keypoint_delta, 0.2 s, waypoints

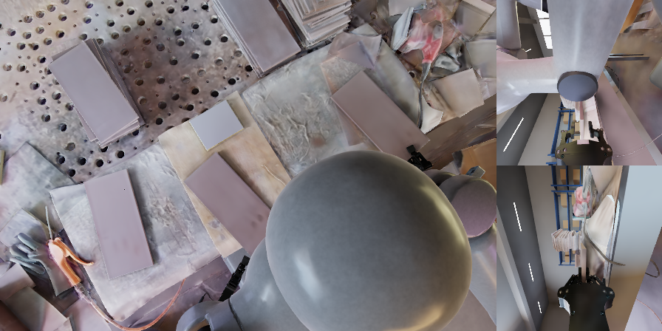R 449 1039 204, -43 0 90, 0 100 0, 10. L -10 1042 -97, 49 0 87, 0 100 0, 35. Camera 1100, 0 99 16, 100 0 0

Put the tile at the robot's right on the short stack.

R487471499501510500501491500 L500500500500495500500504500
